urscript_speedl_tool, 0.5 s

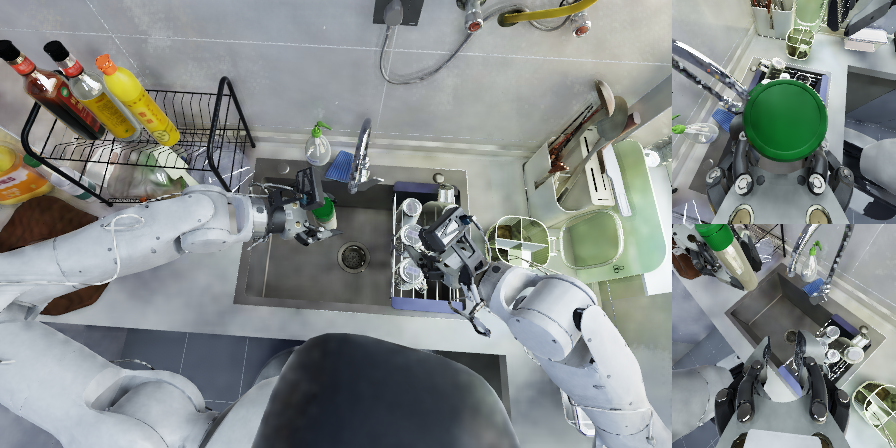R 151 617 169, -62 54 57, 73 12 67, 33. L -4 645 227, 87 45 17, 19 -1 -98, 49. Camera 931, 0 95 32, 100 0 0

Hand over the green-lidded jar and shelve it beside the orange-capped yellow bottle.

speedl(in_tool([-0.032, 0.034, -0.023, -0.06, 0.04, 0.15]), a=5) # right
rq_move(188) # right
speedl(in_tool([-0.004, -0.033, -0.044, 0.11, -0.01, -0.06]), a=5) # left
rq_move(240) # left
